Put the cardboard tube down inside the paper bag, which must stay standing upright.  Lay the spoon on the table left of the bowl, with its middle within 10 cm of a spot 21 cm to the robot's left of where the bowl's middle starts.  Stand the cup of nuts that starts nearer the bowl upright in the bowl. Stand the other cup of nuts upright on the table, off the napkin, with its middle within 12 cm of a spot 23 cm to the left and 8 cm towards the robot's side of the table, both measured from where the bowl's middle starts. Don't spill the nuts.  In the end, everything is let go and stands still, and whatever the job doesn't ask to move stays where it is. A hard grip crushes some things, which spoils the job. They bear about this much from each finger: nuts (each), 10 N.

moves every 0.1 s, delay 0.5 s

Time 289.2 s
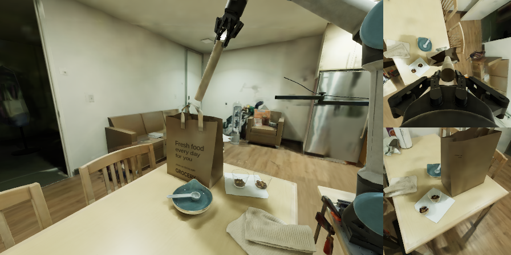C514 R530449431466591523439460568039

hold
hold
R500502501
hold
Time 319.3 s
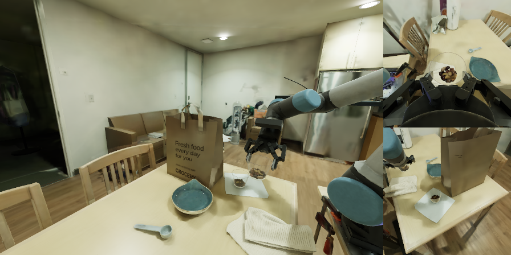C514 R562567374455570445423501564079

hold
hold
hold
hold
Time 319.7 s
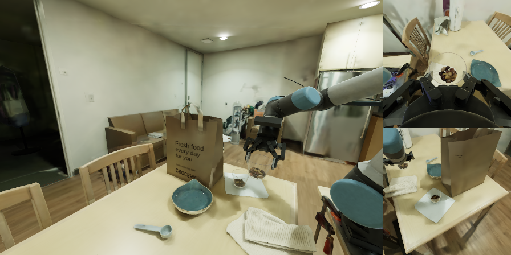C514 R560565372457571444421501561079

hold
R498502501
R493504503
R485507505501500499500
R475512508
R463517510502500498500
R451522510503500497500
R439528507503500497500
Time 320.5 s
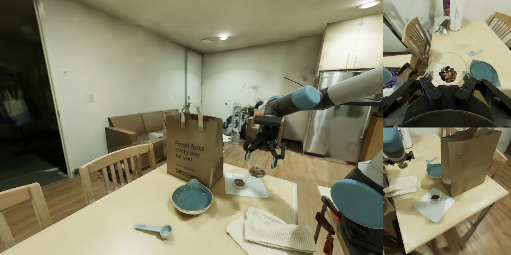C514 R560565372457571444421500561079

R428533502503501497500
R419538494503501498500
R411543484
R407548472
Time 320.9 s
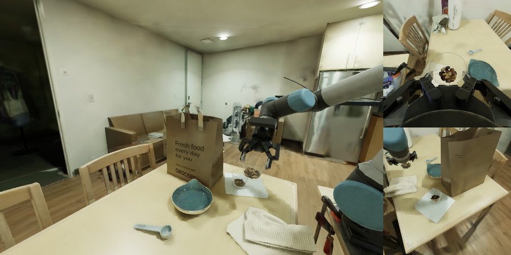C514 R555567374458572445421500561079

R405552460
R407554447500500501500
R412556436499500502500
R419556427498499503500
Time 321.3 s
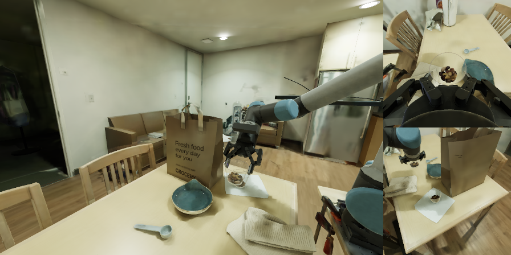C514 R539574376459575447421501562079

R429555421497499503500
R439552419496499503500
R451548421496499503500
R462542427496499502500
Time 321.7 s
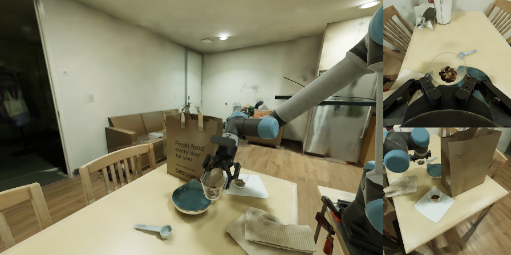C514 R517586368459575449422500562079

R472535438496499502500
R482526453497499501500
R489518468
R494511481
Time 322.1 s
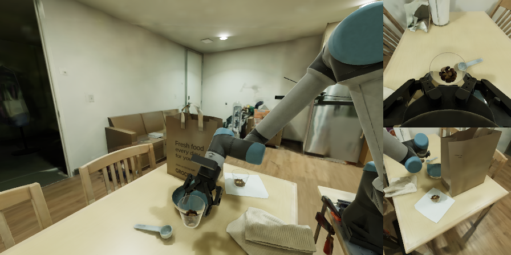C514 R499599351458574447422499562079

R497507489
R499504493
R500503496
R500502497
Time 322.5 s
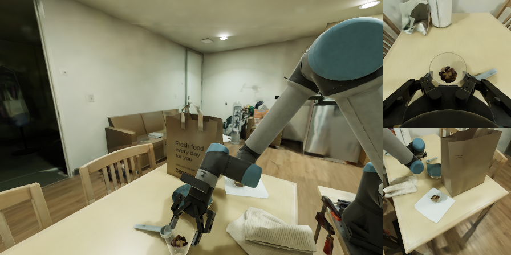C514 R491607337457571445421500562079

R500502497
R500502498
hold
hold
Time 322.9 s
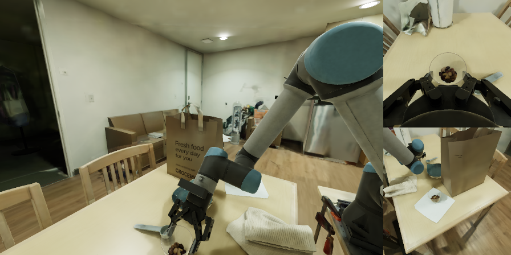C514 R490609333457571444421500562079

hold
hold
hold
R500505501
